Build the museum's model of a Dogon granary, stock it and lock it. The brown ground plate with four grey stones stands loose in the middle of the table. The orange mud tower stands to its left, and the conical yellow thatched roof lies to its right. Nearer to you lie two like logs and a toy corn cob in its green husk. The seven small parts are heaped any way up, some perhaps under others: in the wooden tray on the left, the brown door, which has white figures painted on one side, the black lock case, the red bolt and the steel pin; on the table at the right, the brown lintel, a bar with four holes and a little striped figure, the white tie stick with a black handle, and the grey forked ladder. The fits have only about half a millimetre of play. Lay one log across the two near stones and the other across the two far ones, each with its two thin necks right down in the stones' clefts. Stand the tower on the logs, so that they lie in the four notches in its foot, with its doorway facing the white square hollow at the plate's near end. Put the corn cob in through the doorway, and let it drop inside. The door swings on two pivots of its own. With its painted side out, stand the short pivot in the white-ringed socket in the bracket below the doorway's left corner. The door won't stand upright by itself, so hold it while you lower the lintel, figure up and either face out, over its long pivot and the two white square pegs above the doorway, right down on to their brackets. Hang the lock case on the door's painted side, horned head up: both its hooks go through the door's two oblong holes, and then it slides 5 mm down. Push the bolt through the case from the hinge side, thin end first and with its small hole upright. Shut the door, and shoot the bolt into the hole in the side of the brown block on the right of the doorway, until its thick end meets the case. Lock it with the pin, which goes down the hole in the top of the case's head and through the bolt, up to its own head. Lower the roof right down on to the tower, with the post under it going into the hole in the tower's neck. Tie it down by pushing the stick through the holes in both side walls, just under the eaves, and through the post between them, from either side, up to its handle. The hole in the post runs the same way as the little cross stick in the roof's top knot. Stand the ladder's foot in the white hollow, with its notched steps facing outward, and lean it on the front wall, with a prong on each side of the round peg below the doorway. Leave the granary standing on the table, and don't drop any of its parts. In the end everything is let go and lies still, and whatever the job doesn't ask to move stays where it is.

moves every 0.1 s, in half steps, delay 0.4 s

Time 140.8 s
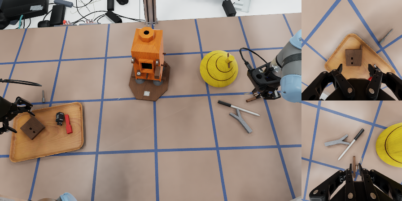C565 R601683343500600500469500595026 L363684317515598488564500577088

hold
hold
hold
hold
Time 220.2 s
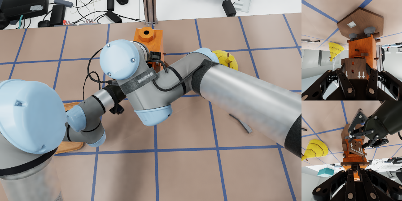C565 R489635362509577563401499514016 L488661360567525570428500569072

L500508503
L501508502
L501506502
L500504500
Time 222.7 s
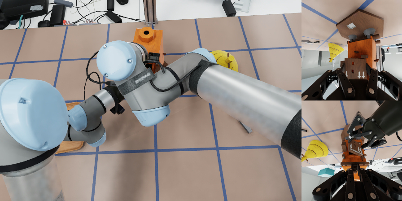C565 R488636362510577563401500515016 L488663361567525570428500569072

R503510500
R503510500
R501508502
R501508502
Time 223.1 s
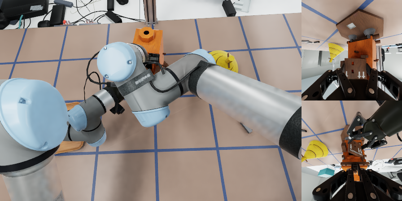C565 R488637362510577563401500515016 L488663361567525570428500569072

R501508502
R503510500
R503510500
R500500500
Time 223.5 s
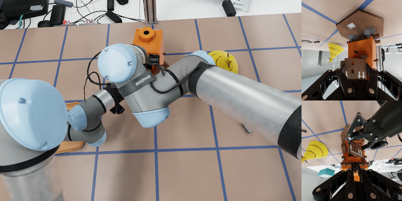C565 R488638362510577563401500515016 L488663361567525570428500569072

R500500500
hold
hold
hold
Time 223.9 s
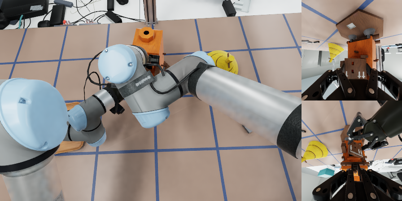C565 R488638362510577563401500515016 L488663361567525570428500569072

hold
R500500500
R502502499
R502504499
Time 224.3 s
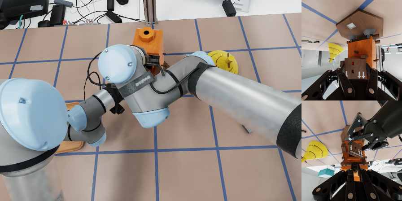C565 R488639362510577563401500515016 L488663361567525570428500569072

R500506500
R500508500
R500510500
R500510500
R502510499
R500500500
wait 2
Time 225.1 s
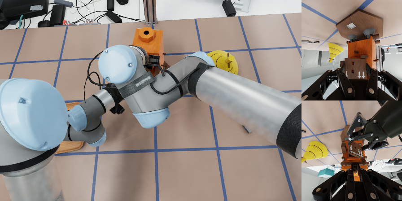C565 R488639362510577563401500515016 L487663361567525570428500569072

hold
hold
hold
hold
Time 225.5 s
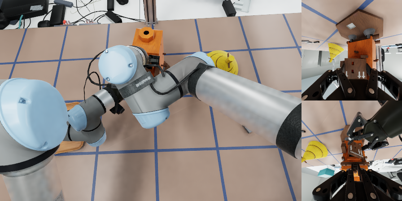C565 R488639362510577563401500515016 L487663361567525570428500569072

R500502500503500500490
hold
R500504500
R502508499
R502510499
R502512499
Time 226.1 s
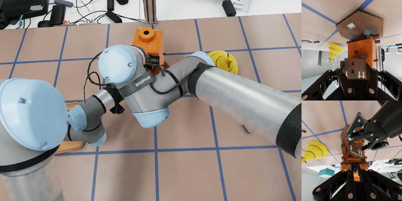C565 R488639362510577563401500515016 L488663361567525570428500569072

R502510499
R502510499
R500508497
R500508497
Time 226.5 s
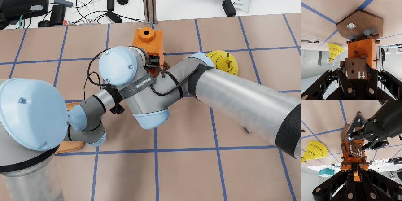C565 R488639362510576564401499516016 L488663361567525570428500569072

R500508497
R500508497
R499508498
R499506498
R499506498
R500504500
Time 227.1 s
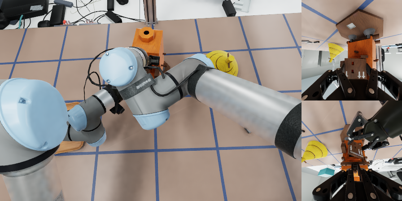C565 R488639362510576564401499516016 L488663361567525570428500569072

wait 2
L500500500500502500516
L500500500500502500516
L500500500500502500516
L501500502500500500516
L501500502499500498515
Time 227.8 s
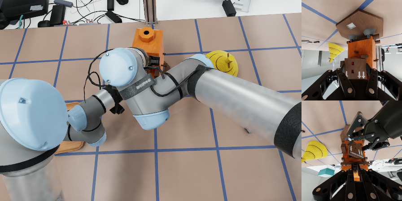C565 R488640362510576564401500516016 L488663361567525570428500569072

hold
hold
hold
hold
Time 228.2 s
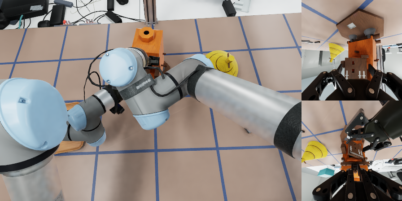C565 R488640362510576564401499515016 L488662361568525569429500570088

hold
hold
hold
hold
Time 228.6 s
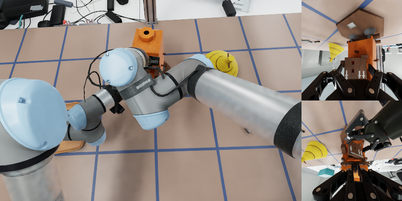C565 R488640362510576564401500515016 L488662361568525569428501570088

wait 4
R500500500501502502490
R502502499503504500490
R502504499
R500506500
R499508498
R499508498
R499508498
R499510498
R499508498
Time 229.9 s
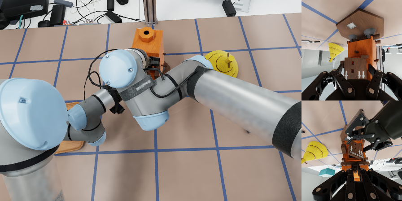C565 R488640362511576565401499517016 L488663361568525569428501570088

R499510498
R499510498
R497508500
R497506500
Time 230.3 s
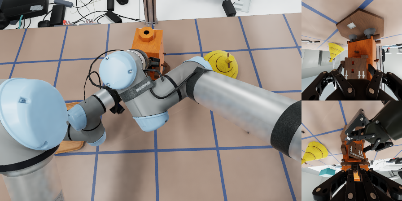C565 R488641362511575565402499517016 L488663361568525569428501570088

R497504500
hold
hold
hold
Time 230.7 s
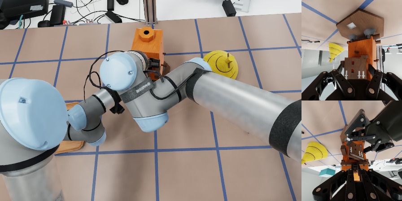C565 R488642362511575565402499517016 L488663361568525569428501570088

R499502498500498500514
R500502500500498500512
R500500500500498500512
R500500500498500501512
hold
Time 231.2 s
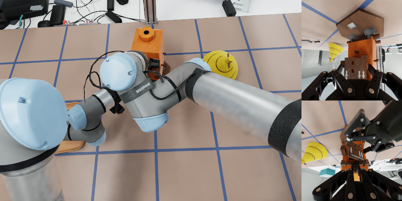C565 R488643362511575565402499517016 L488663361568525569428501570088

hold
hold
hold
R500496500
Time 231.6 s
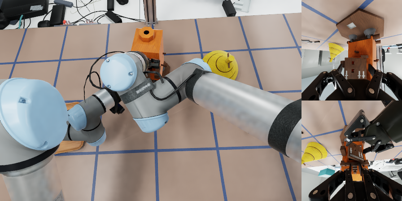C565 R488643362510576565401499517028 L488663361568525569428501570088

hold
hold
hold
hold
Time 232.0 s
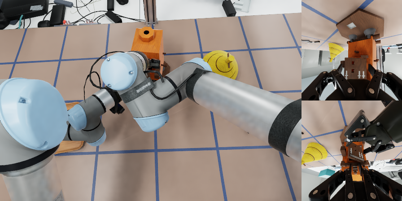C565 R488643362510576564401499517027 L488663361568525569428501570088

hold
hold
hold
R498492494 L492498491
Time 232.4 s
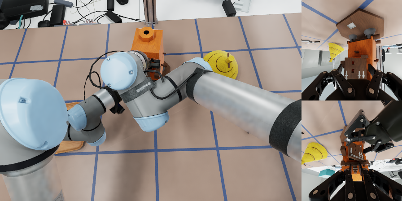C565 R488643362510576564402499517027 L488663361568525569428501570088

R497486487 L483494483
R496478480 L475492474
R497474474 L470488470
R497474474 L470488470
R498474473 L468486472501500502500
R497474474 L465486474501500504500
R497472474 L461484475501500507500
R497472474 L460484477499498508500
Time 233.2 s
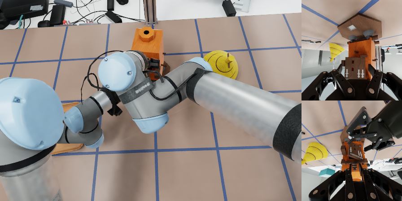C565 R487640360510576565401499517027 L485662358568526569428501570088

R498472473 L458486478499498508500
R499478477 L463488481498498507500
R500486484 L462490485498498510500
R499492490 L460494489497500513500
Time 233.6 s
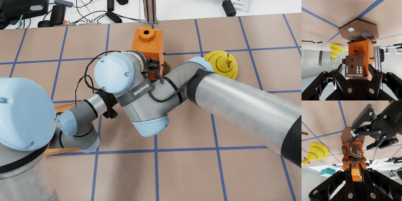C565 R487637357510576565401499517027 L481661355567526569428500570088

R501496494 L457494492497500515500
L452496493496500517500
L452496493494500518500
L450496493494498518500
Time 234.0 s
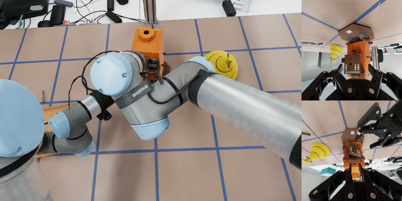C565 R487634354510576565401499517027 L476659353566529570428498569088

L458496493496498517500
L457500492496500517500
L458504491496500517500
L455508490494502518500
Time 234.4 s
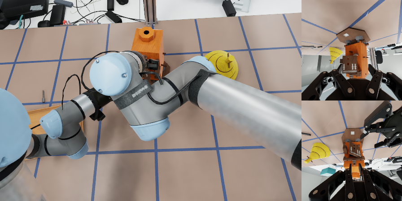C565 R487633354510576564401499517027 L471659352563535569428495569088

L454510489494502518500
L453510487493502516500
L453512487493502516500
L456510488493502516500
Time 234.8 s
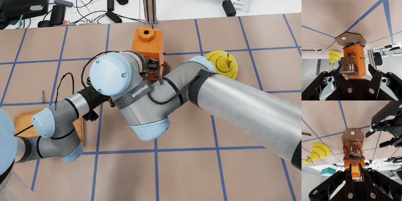C565 R487633354510576564402499517027 L466659351561541568428491569088

L456512488493502516500
L456514485493502516500
L456516485493504516500
L455518483492504515500
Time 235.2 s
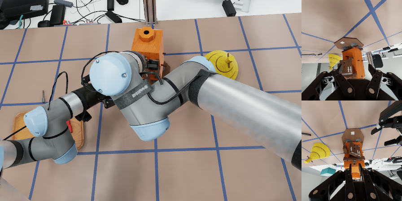C565 R487633354510576564402499517027 L460660350558547567429488570088

L456520482492504515500
L456520482492504515500
L456520482492504515500
L462516485495504512500
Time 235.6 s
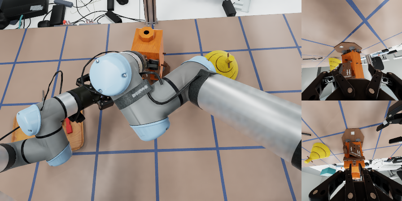C565 R487633354510576564402499517027 L455662348555553565431485571088

L462516485493506511500
L463518484493506511500
L462520482493508511500
L461522481492508512500
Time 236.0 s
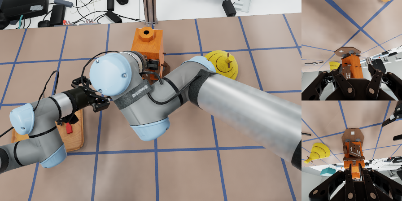C565 R487633354510576564402499517027 L450664346553558562433484573088

L459522482492508512500
L459522482492508512500
L458522481492508512500
L462520482492506509500
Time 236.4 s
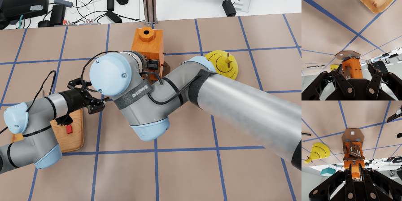C565 R487633354510576564402499517027 L445666345552562559436483575088

L462520482492508509500
L462522482491508508500
L461522481491510508500
L461522481491510508500
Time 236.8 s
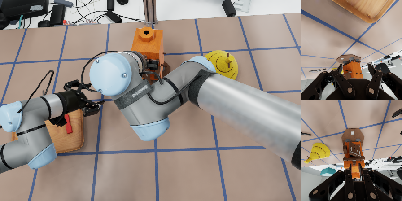C565 R487633354510576564402499517027 L440669342550567555439482578088

L459520482491510508500
L459520482491510508500
L458520481492510506500
L460518484494510508500
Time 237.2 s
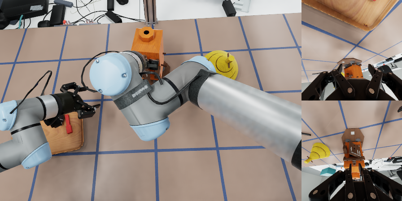C565 R487633354510576564402499517027 L436672340550570550443483580088

L460518484494510505500
L460518484494512505500
L459518482493512504500
L457518483493512504500
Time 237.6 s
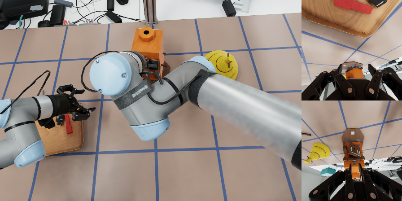C565 R487633354510576564402499517027 L431675338550574545446485583088

L456516482493512504500
L456516482493512504500
L456516482493514504500
L459516485494512502500
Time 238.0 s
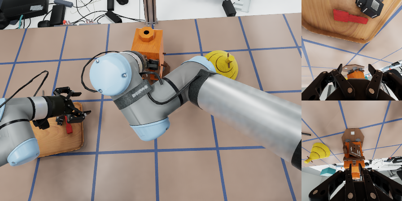C565 R487633354510576564402499517027 L427677336550576541451486586088

L459514485493512501500
L457514486494512499500
L457514486493514498500
L456514485493514498500
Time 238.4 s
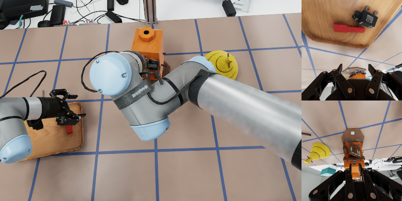C565 R487633354510576564402499517027 L422679333551578536455489589088

L454514486493514498500
L453514484495514497500
L453514484495514497500
L457512486495512497500
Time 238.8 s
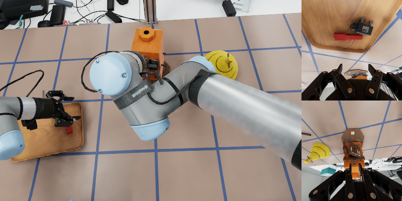C565 R487633354510576564401499517027 L417681332553579531460491591088

L457510486496512495500
L456510488495512494500
L454508489496514493500
L453508490496514493500
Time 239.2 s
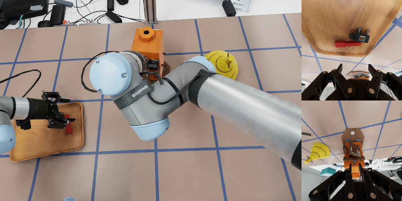C565 R487633354510576564401499517027 L411683330556579526465494594088

L453508490496514493500
L453508490496514493500
L453508490496512493500
L455508490498512494500
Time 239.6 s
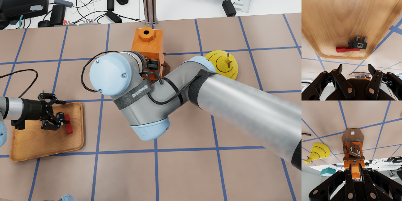C565 R487633354510576564401499517027 L406684328559578521470497595088

L458506491499510493500
L460506492499510493500
L464506494501508492500
L466504494501508492500
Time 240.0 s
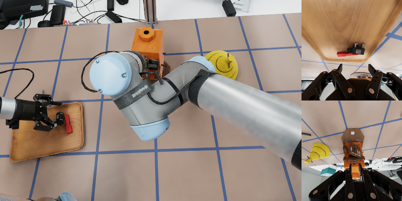C565 R487633354510576564401499517027 L401685327562577517475499597088

L469504494501506494500
L472504495501506494500
L473504496501506494500
L477504498501504494500
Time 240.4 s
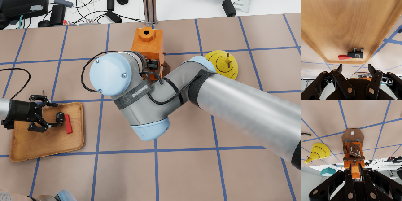C565 R487633354510576564401499517027 L396685326565575514479500598088

L480504498501504494500
L480504498
L483502498
L485502497500504497500
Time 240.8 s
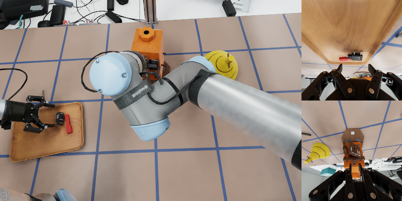C565 R487633354510576564401499517027 L392686325567573512482500598088

L486502499
L487502497
L489502499
L489502499
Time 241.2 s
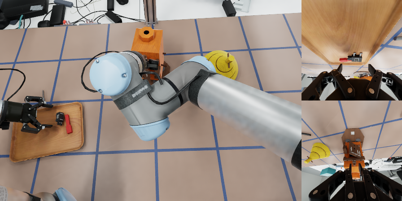C565 R487633354510576564401499517027 L390686325569572512483500599088

L489502499500502497500
L489502499
L490502498
L492502499
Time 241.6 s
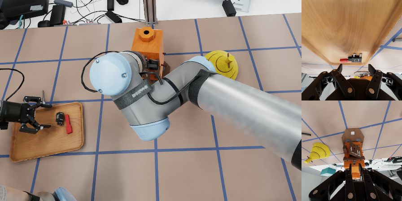C565 R487633354510576564401499517027 L389686325569571511484500599088

L492502499500502497500
L492502499
L492502499
L492502499
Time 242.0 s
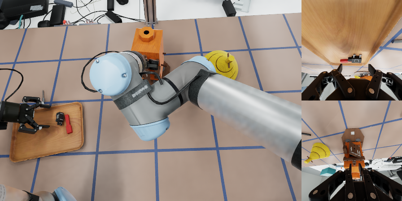C565 R487633354510576564402499517027 L388686325570571510485500599088

L492502499500502500500
L493502501
L494502499
hold
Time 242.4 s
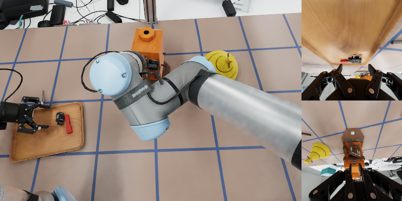C565 R487633354510576564402499517027 L387686324571570510486500599088

hold
hold
hold
hold
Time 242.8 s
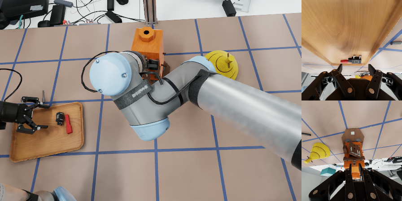C565 R487633354510576564402499517027 L386686324571570510486500599088

hold
L508508501500500497486
L520514502500500497486
L528522503502498496486
L537528503
L531524503
L531524503
L531526503
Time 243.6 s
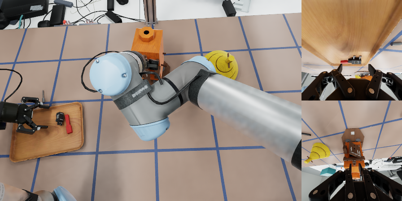C565 R487633354510576564401499517027 L386687324571570510486500599083

L534528503
L534528503
L532526504
L525520502
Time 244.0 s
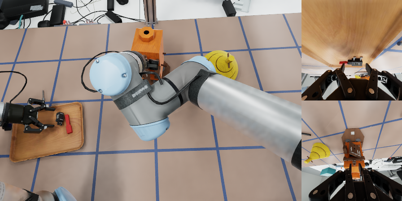C565 R487633354510576564401499517027 L390690325572569510486500599074

L517512502
L511506501
L507504499
L506502501500500497460
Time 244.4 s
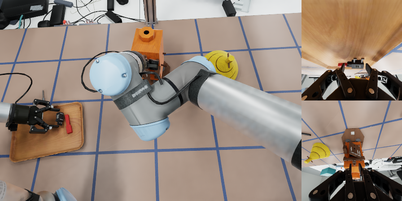C565 R487633354510576564401499517027 L393693325572569511486500599074

L504502499500500497460
L504500499499500498460
hold
L500500500500500500460
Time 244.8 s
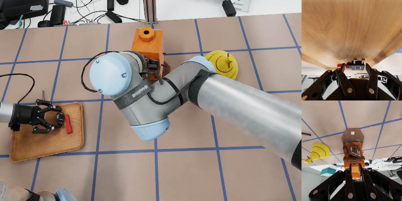C565 R487633354510576564401499517027 L395695326572569511486500599074

L500500500500500500460
L500500500500500500460
L500500500500500500460
hold
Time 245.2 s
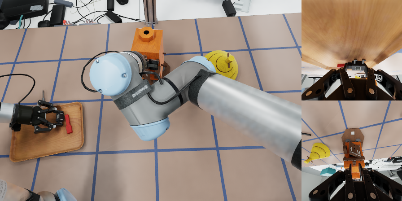C565 R487633354510576564402499517027 L395695325572568511486500599058

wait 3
L498474501
L498450501
L498424501
L497408503
L498424501
L498446501
